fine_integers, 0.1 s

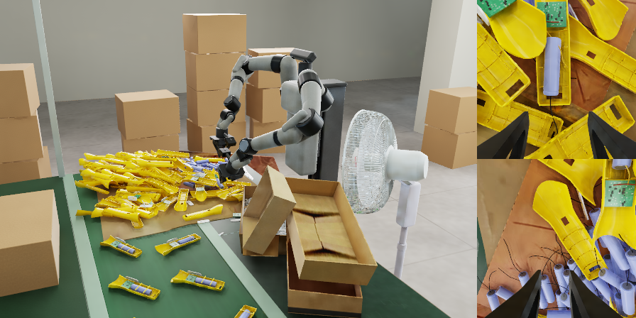R 319 -166 123, 2 0 -100, 99 14 2, 24. L 359 20 71, 8 -60 -79, -99 -13 0, 51. Camera 923 1694 814, -33 -88 -34, -94 35 0
31893,-16566,12265,20515,23614,277,2400,35914,1982,7108,19753,-17320,6671,5150

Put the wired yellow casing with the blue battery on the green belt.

31628,-17067,12231,20598,23585,109,2442,36376,2040,7278,19853,-17278,6863,5200
